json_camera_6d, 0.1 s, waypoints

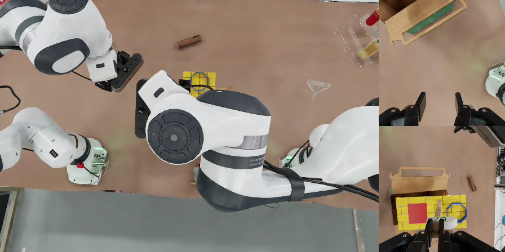R -10 -64 612, 3 -22 97, 5 -97 -22, 13. L -237 -152 767, -1 26 97, -52 82 -23, 48. Camera 1114, 1 -26 -96
{"right": {"position": [-0.010, -0.064, 0.612], "rotation": [-0.998, -0.056, 0.013, 0.051, -0.973, -0.225], "gripper": 0.013}, "left": {"position": [-0.237, -0.152, 0.767], "rotation": [0.851, 0.508, -0.129, -0.524, 0.821, -0.227], "gripper": 0.048}}

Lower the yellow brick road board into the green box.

{"right": {"position": [-0.006, -0.052, 0.640], "rotation": [-0.997, -0.072, -0.002, 0.071, -0.979, -0.192], "gripper": 0.000}, "left": {"position": [-0.237, -0.152, 0.767], "rotation": [0.853, 0.507, -0.126, -0.522, 0.820, -0.235], "gripper": 0.048}}
